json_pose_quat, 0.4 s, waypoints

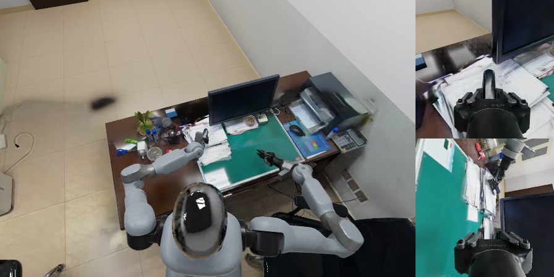R 527 -304 171, 63 66 -40, 40 17 90, 22. L 680 36 93, 76 -14 -64, -18 -98 1, 29. Camera -110 -22 1357, 52 2 -86, 5 -100 0
{"right": {"position": [0.527, -0.304, 0.171], "rotation": [0.160, 0.377, 0.747, 0.524], "gripper": 0.022}, "left": {"position": [0.680, 0.036, 0.093], "rotation": [0.042, 0.902, -0.080, 0.423], "gripper": 0.029}}

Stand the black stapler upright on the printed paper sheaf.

{"left": {"position": [0.681, 0.036, 0.092], "rotation": [0.036, 0.903, -0.079, 0.422], "gripper": 0.056}}
